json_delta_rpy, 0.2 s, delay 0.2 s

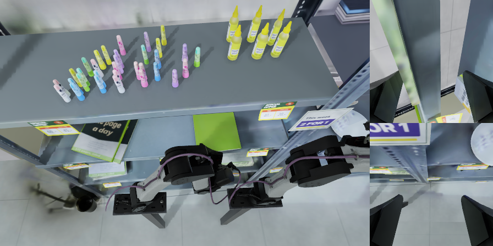R 109 -512 223, 83 -1 -56, 1 -100 3, 87. L 217 -38 -25, 92 -12 -38, -38 5 -93, 87. Camera -171 49 931, 50 -1 -87, -5 -100 -1

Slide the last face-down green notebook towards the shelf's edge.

{"left": {"position": {"x": -7.1, "y": 8.0, "z": 1.8}, "rotation": {"roll": -0.4, "pitch": -0.3, "yaw": 0.9}}}
